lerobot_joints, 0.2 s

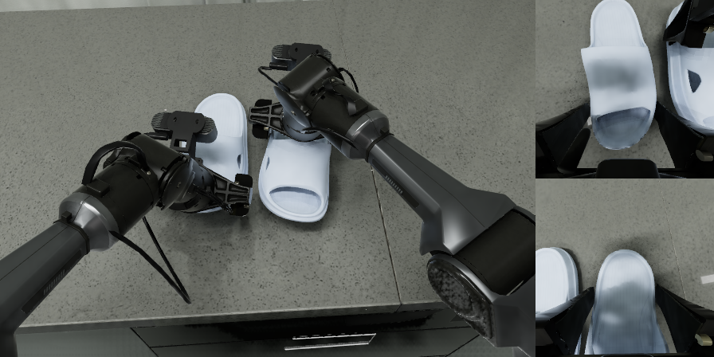R joints 32 123 -114 -16 66 49, 459 -50 35, 42 -3 -91, -14 -99 -3, 91. L joints -31 97 -71 6 42 -26, 361 94 29, 42 -16 -89, -23 -97 7, 96. Camera 9 24 636, 52 -3 -85, -5 -100 0
{"right_j1.pos": 32.2, "right_j2.pos": 122.8, "right_j3.pos": -113.6, "right_j4.pos": -16.0, "right_j5.pos": 65.9, "right_j6.pos": 49.0, "right_grip.pos": 92, "left_j1.pos": -31.4, "left_j2.pos": 96.5, "left_j3.pos": -70.5, "left_j4.pos": 5.7, "left_j5.pos": 42.2, "left_j6.pos": -26.2, "left_grip.pos": 96}

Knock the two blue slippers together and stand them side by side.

{"right_j1.pos": 32.7, "right_j2.pos": 123.8, "right_j3.pos": -113.4, "right_j4.pos": -22.3, "right_j5.pos": 62.2, "right_j6.pos": 50.6, "right_grip.pos": 75, "left_j1.pos": -31.5, "left_j2.pos": 96.1, "left_j3.pos": -70.4, "left_j4.pos": 9.3, "left_j5.pos": 38.6, "left_j6.pos": -26.2, "left_grip.pos": 79}
